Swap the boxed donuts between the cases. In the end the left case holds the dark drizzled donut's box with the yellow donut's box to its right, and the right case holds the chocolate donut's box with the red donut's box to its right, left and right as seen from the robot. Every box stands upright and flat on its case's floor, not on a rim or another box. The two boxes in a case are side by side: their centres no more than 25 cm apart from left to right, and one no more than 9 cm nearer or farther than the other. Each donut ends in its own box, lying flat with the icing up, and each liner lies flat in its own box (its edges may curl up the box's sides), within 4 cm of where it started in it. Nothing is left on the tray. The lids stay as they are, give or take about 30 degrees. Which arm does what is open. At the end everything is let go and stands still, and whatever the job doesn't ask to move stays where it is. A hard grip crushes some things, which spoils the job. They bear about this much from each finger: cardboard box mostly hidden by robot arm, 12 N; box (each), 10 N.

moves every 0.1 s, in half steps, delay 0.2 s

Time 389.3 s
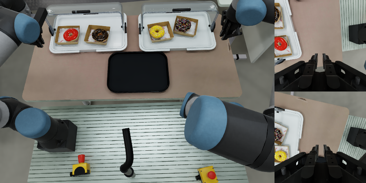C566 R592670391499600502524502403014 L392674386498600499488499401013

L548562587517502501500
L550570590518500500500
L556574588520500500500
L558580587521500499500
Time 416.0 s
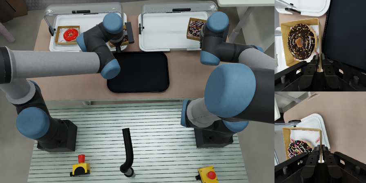C566 R583708418511589544478546414007 L471711413493592538519538410007

L635520411506494501500
L608516421506496501500
L578512437506496501500
L547508460
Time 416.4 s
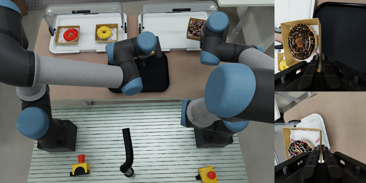C566 R583708418511589544478546414007 L503715395490591541523542412007

L520506481
L507504494
hold
hold
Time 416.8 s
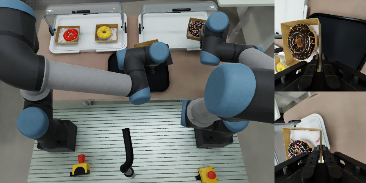C566 R583708418511589544478546414007 L512716388489590543524544414007

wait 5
L506502512500502500500
L522506542498506499500
L543514587498514499500
L556522628496520498500
L556532657498524499500
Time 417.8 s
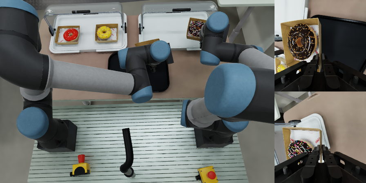C566 R583708418511589544478546414007 L514717392490590543522544413007

L546536670500524500500
L530538665502524501500
L516534640503520499500
L505524593503514499500
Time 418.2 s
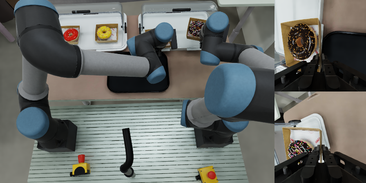C566 R583708418511589544478546414007 L524723420497590543509543410007

L499512544
L499502511
hold
hold
